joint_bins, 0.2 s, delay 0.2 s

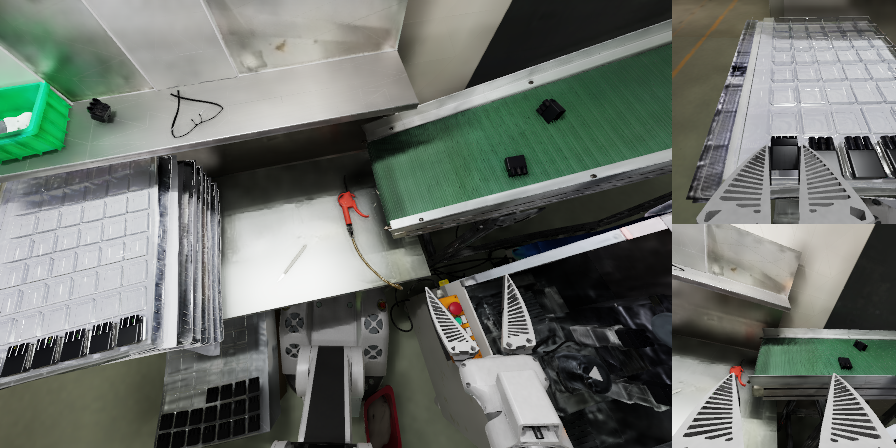R joints -155 6 5 -167 -20 -23 18, 365 -260 438, 93 1 -36, 12 -95 30, 119. L joints 155 33 -72 -107 -48 44 -32, 212 717 330, 62 15 -77, 24 -97 0, 38. Camera 308 -35 890, 37 2 -93, 0 -100 -2

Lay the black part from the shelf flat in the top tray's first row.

128 128 128 128 128 128 128 253 126 128 132 130 130 125 129 66
